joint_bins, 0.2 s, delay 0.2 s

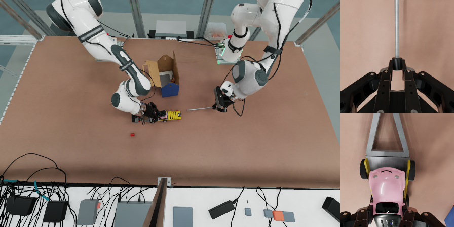R joints 28 43 7 -96 45 147 77, 556 -52 50, -5 51 -86, -99 -13 -2, 46. L joints -6 14 -11 -133 -22 150 85, 511 331 104, 2 -26 -96, -99 -12 1, 20. Camera 839 28 932, -32 0 -95, -2 100 1

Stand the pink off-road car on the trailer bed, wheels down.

128 128 128 128 128 128 128 191 128 128 128 128 128 128 128 0
